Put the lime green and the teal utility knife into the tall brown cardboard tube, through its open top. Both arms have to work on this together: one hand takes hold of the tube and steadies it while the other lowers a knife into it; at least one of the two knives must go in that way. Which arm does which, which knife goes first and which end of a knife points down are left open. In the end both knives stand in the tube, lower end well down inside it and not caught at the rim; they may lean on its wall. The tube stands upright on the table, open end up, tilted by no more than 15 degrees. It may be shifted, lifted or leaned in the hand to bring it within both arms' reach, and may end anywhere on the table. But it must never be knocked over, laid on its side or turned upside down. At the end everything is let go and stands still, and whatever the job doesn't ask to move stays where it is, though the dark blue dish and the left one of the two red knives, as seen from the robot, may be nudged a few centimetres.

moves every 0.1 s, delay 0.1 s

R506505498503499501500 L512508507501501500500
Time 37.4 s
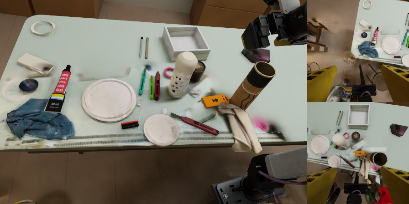C552 R577576360485590541595501533094 L415576314486587547596500529095

R512510496507499502500 L525517514501503500500
R519515494513498505500 L543527525502505500491
R522512496519496507500 L551529533506504501491
R521511500524493507500 L553529538508502502489
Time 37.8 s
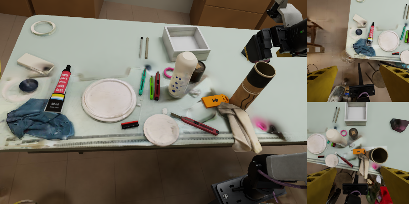C552 R582583356484589543595503530094 L426585318491590544598499521089

R518511504526491507500 L552529541510500502494
R516512506527489507500 L551527544511499502491
R515510507528488507500 L551529547511499501494
R514509508529488506500 L551532549510499500491
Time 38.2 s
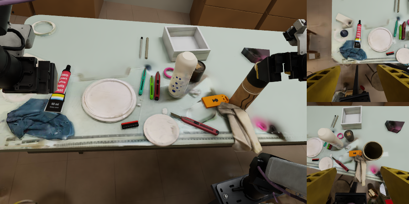C552 R592592353478579557596506528094 L447598327495588546599500511077

R512509508529487505500 L553533549510500500493
R510510507529487504500 L555532549510500500490
R510510507530487504500 L557532549511501499494
R508511507530488503500 L557532548511501499491
